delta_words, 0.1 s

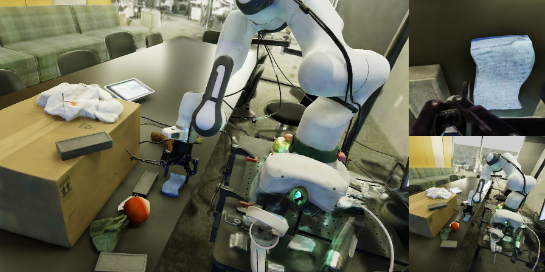R -14 644 705, -8 93 -35, 96 -2 -28, 83. Camera 678, 8 52 85, 99 -15 0

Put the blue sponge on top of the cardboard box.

R left 4 down 14 tipaway 1 tipleft 1 close 1
